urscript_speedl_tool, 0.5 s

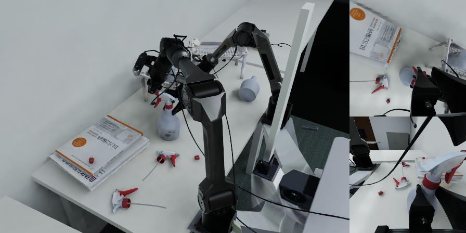R -19 709 948, -56 28 -78, -82 -6 56, 32. L -81 609 950, -35 88 32, 28 -23 93, 27. Camera 834, 0 62 79, 100 0 0

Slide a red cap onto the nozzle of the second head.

speedl(in_tool([0.000, 0.000, 0.000, 0.00, 0.00, 0.00]), a=5) # right
rq_move(255) # right
speedl(in_tool([0.000, -0.002, -0.002, 0.00, 0.00, 0.00]), a=5) # left
rq_move(183) # left
